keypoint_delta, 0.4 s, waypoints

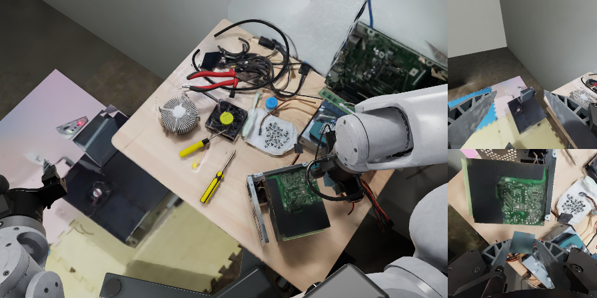R 229 794 229, 0 100 3, -26 -3 97, 40. L -345 641 186, -37 56 74, 89 1 45, 83. Camera 900, 0 94 35, 100 0 0

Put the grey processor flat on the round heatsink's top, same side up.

R493488503490498538511500461 L500500500478500489522500511
